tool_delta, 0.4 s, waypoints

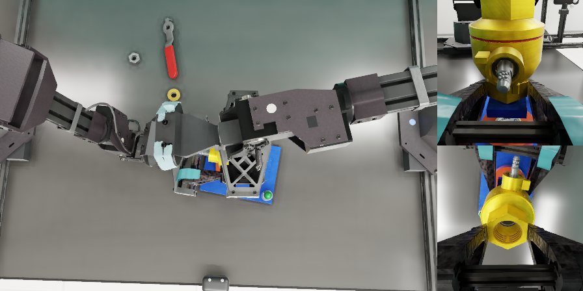R 43 626 99, 0 100 -1, 1 1 100, 44. L 36 718 100, 98 -9 -16, -16 0 -99, 44. Camera 811, 1 98 18, 100 -1 0

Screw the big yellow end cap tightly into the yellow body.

R499500504501501607488 L500500500500500500488
